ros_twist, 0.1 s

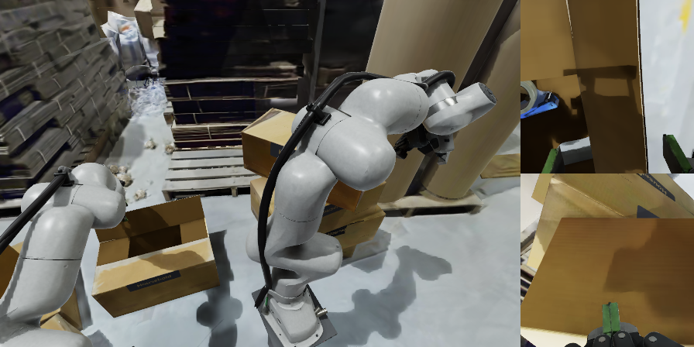R 185 -823 831, 48 12 -87, -56 80 -20, 1. L 726 213 416, 17 -2 -99, 98 -10 17, 87. Camera -319 -70 1403, 69 -31 -65, -41 -91 -1

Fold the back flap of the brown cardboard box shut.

right_twist: {linear: {x: 0.000, y: 0.000, z: 0.000}, angular: {x: 0.00, y: 0.00, z: 0.00}}
right_gripper: {position: 0.000}
left_twist: {linear: {x: 0.024, y: -0.001, z: -0.006}, angular: {x: 0.00, y: 0.00, z: 0.00}}
left_gripper: {position: 0.086}
